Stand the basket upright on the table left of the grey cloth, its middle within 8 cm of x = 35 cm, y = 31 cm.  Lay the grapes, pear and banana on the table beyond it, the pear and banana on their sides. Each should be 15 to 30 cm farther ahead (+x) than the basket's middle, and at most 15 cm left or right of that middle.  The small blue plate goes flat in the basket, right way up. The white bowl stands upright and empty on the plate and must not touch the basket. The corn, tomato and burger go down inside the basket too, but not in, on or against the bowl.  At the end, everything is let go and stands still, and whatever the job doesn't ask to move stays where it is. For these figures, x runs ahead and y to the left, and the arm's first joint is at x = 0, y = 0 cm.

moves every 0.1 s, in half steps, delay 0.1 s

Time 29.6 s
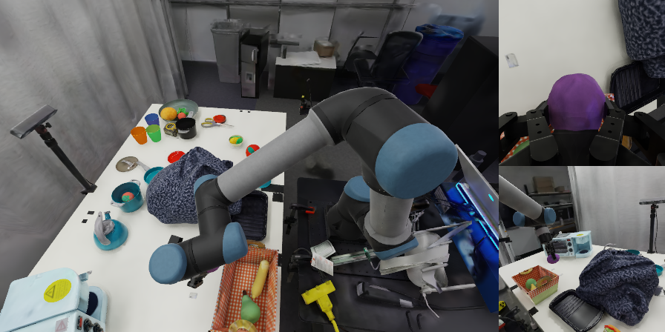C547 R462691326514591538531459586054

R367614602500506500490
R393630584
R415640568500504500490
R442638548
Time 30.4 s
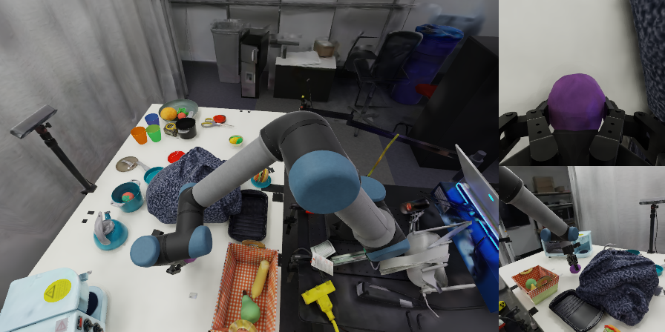C547 R440719343515592537534460585054

R498538507
R499522504
R501514504
R501510504
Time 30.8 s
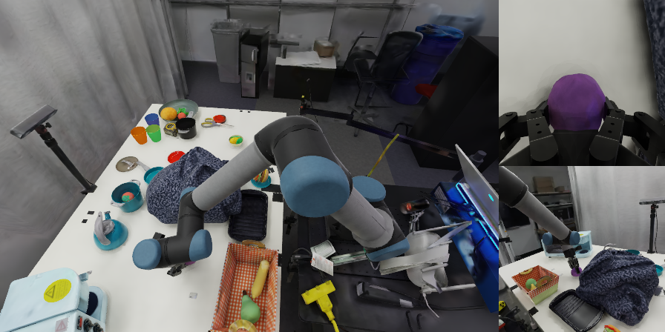C547 R440723343515592537535460585054

R501508504
R501508504
R501506504
R501504502
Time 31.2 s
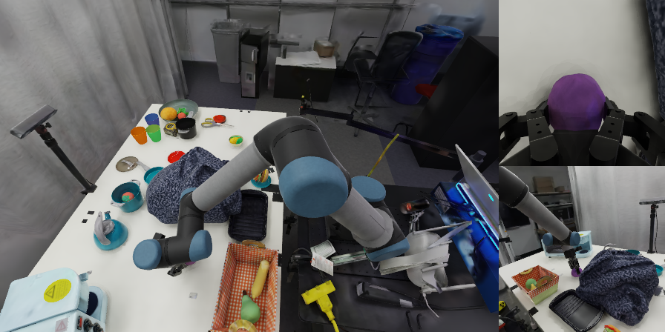C547 R440724343515591537534460585054

hold
hold
hold
hold
R502498499500500500523
